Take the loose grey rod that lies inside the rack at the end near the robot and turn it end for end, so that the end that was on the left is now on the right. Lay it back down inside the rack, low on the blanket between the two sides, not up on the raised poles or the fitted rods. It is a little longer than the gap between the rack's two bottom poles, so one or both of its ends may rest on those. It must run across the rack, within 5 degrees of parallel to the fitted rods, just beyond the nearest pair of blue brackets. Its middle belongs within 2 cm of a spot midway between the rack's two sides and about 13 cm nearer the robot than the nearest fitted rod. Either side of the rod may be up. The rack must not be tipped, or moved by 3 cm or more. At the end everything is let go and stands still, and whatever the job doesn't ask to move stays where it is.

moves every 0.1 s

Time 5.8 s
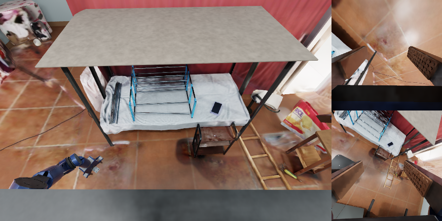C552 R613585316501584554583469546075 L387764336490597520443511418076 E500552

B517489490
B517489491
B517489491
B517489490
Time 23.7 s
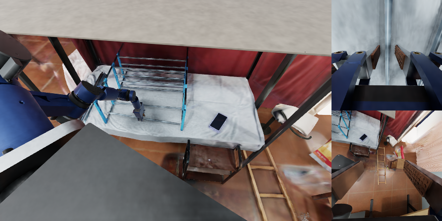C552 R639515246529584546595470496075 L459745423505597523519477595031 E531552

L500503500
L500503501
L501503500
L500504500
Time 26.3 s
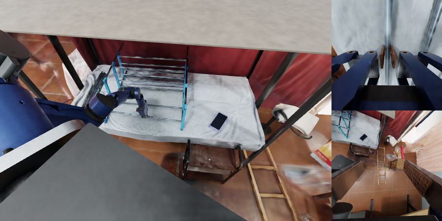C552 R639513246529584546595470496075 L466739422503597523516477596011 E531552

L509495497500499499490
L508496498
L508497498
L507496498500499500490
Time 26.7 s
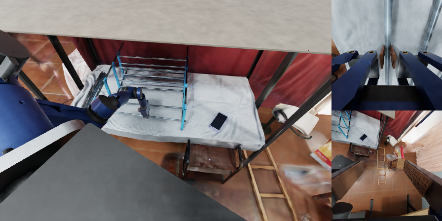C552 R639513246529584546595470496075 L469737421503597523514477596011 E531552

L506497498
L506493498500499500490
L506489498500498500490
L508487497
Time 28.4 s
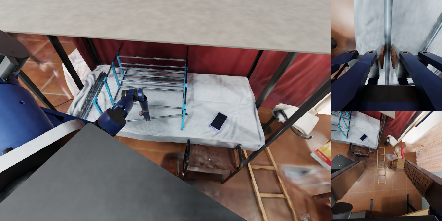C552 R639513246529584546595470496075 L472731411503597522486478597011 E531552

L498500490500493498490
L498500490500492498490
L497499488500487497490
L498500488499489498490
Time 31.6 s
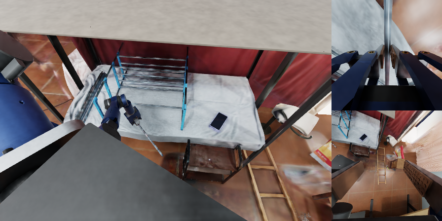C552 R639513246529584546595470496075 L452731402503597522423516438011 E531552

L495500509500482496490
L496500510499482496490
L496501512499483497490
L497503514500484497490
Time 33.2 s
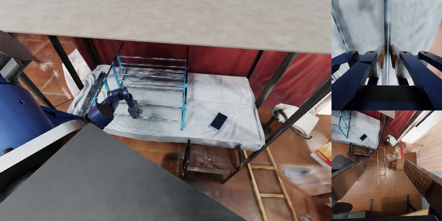C552 R639513246529584546595470496075 L451736419503598522484522404011 E531552

L508503507500496499490
L507502504
L506502501
L508503499
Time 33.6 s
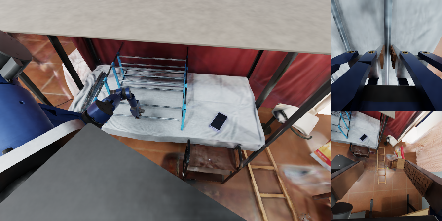C552 R639513246529584546595470496075 L454738421503598522488522403011 E531552

L510503499
L509502500
L508502500
L505501500
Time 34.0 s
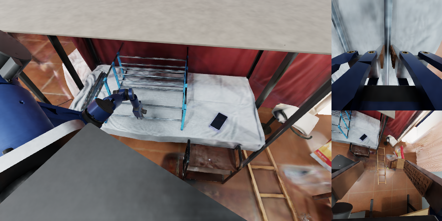C552 R639513246529584546595470496075 L458739420503598522488522403011 E531552

L504502499
L504503500
L504503500
L504503500
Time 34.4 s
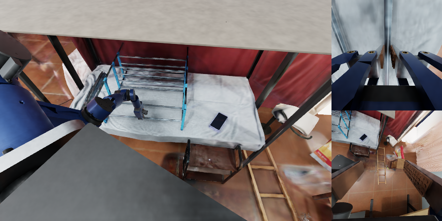C552 R639513246529584546595470496075 L459741420503598522488522403011 E531552

L503502500
L503502500
L503502500
L503501500
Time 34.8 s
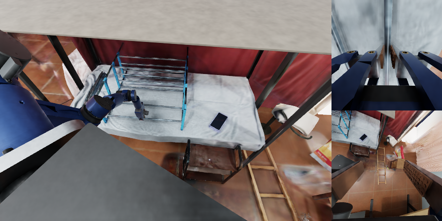C552 R639513246529584546595470496075 L461742420503598522488522403011 E531552

hold
L500501500
L500502500
L500502500
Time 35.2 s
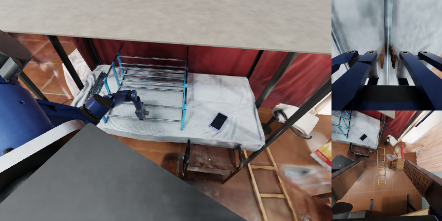C552 R639513246529584546595470496075 L461743420503598522488522403011 E531552

L500502500
L500502500
hold
L499501500
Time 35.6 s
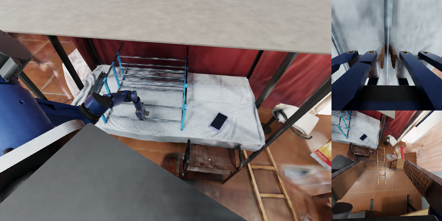C552 R639513246529584546595470496075 L461744420503598522488522403011 E531552

L500502500
L500502500
L500502501
L499502501
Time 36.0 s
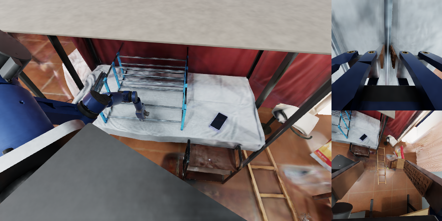C552 R639513246529584546595470496075 L462745420503598522488522403011 E531552

L499501500
hold
hold
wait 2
L500499500500499500518
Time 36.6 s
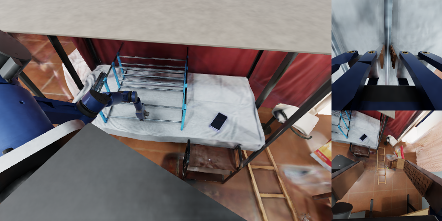C552 R639513246529584546595470496075 L461745420503598522488522403011 E531552

L500499500500499500518
L500500500500500500515
hold
hold
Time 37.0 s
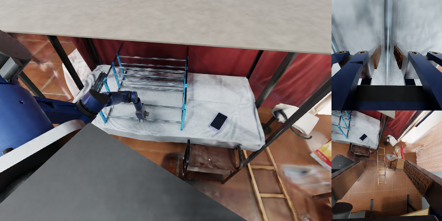C552 R639513246529584546595470496075 L461745420503598522488522403027 E531552

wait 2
L503494499500500500507
L506489498500500500507
L509488495500500500505
L508488496
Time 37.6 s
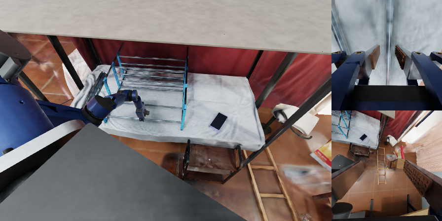C552 R639513246529584546595470496075 L462741420502597522488522403033 E531552

L506492497
L505492498500500500509
L506489498500500500509
L508487497500500500507
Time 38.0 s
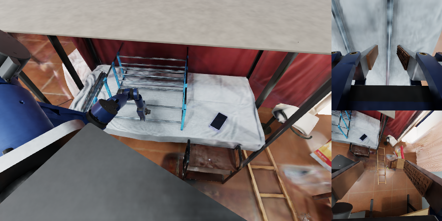C552 R639513246529584546595470496075 L464738419502597522489522403040 E531552

L508487496
L507487497
L506490498
L504489497500500500509
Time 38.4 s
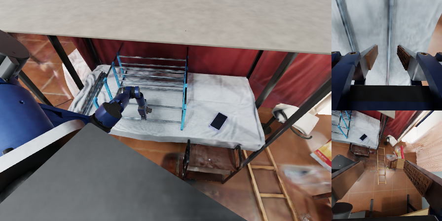C552 R639513246529584546595470496075 L467732418502597522489522403042 E531552

L502487496500500500509
L502486497500500500506
L502486497
L501486497
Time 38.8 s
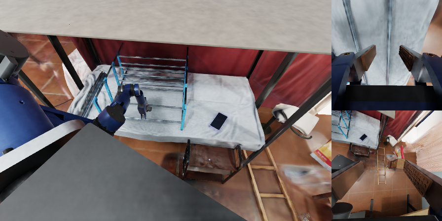C552 R639513246529584546595470496075 L467726416502598522489522403048 E531552

L501486496
L501486496
L502491498
L501490498500501500506
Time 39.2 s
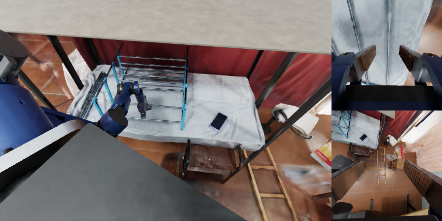C552 R639513246529584546595470496075 L467721415502598522488522403049 E531552

L500487497500501500506
L501486497500500500505
L501486497
L500486497
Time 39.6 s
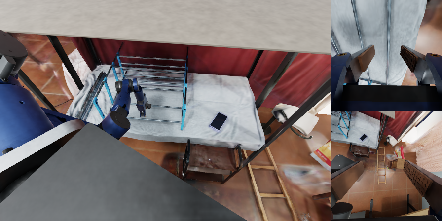C552 R639513246529584546595470496075 L467716414502598522488522403053 E531552

L500486497
L501488497
L501494498
hold
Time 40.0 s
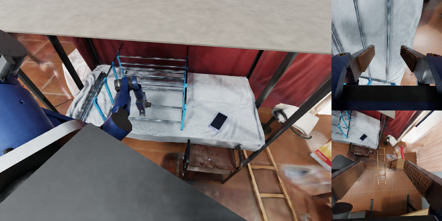C552 R639513246529584546595470496075 L467712413502598522488522403053 E531552

hold
hold
hold
hold
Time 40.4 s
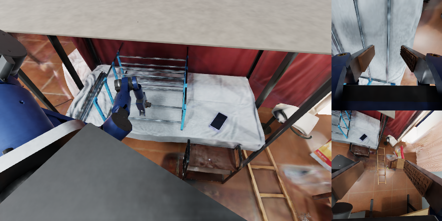C552 R639513246529584546595470496075 L467712413502598522488522403053 E531552

hold
hold
hold
hold
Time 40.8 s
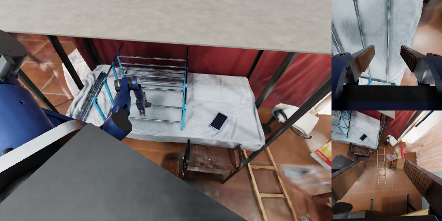C552 R639513246529584546595470496075 L467712413502598522488522403053 E531552

hold
hold
hold
hold
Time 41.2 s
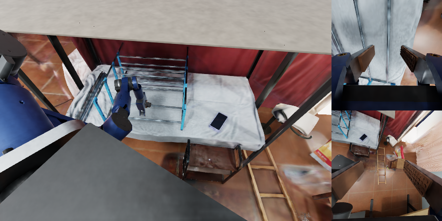C552 R639513246529584546595470496075 L467712413502598522488522403053 E531552

done
